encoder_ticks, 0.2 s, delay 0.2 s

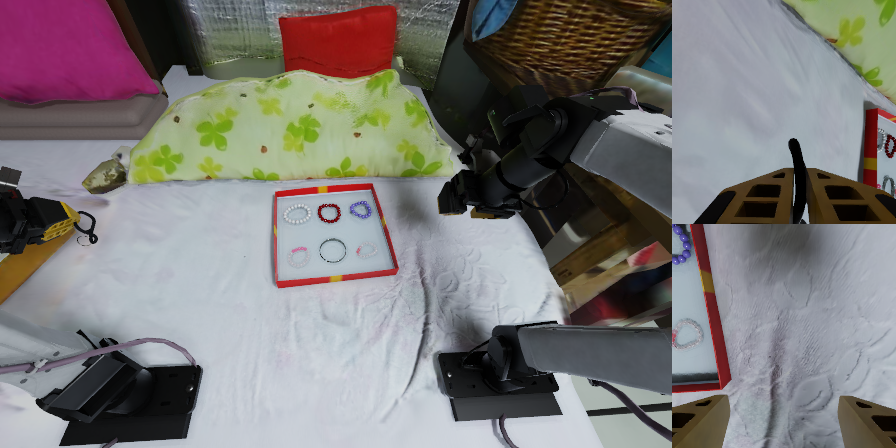R joints 4 71 62 -63 -6 8, 256 -273 161, 28 13 -95, -4 -99 -14, 55. L joints 54 94 65 -61 52 27, 271 464 144, 64 -45 -63, 19 -70 69, 5. Camera -75 -1 556, 61 -6 -79, -5 -100 3
2095,2861,2749,1327,1982,2144,55,2663,3117,2787,1356,2638,2354,5

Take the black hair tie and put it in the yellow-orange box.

2003,2913,2800,1295,2047,2049,56,2739,3219,2923,1346,2593,2320,0
